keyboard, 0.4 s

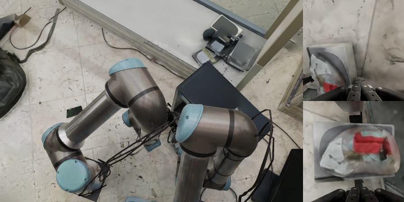R 197 1393 173, 18 97 14, 86 -22 47, 0. L 137 1400 281, 49 82 -28, -28 45 85, 0. Camera 1436, 0 96 30, 100 0 0

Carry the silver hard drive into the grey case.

R> d2 f4 s1 L> d2 f3
